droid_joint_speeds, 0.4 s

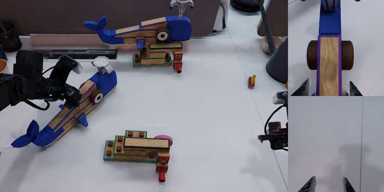R joints -11 74 60 -40 -9 -13, 342 -335 168, 57 6 -82, 11 -99 0, 30. L joints -2 111 85 -23 24 27, 510 211 119, 56 -44 -71, -62 -79 0, 45. Camera 6 2 707, 64 0 -77, 1 -100 1

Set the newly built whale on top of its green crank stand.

[0.00, 0.00, 0.00, 0.00, 0.00, 0.00, 0.66, -0.04, 0.11, 0.05, 0.07, -0.02, -0.03, 0.48]
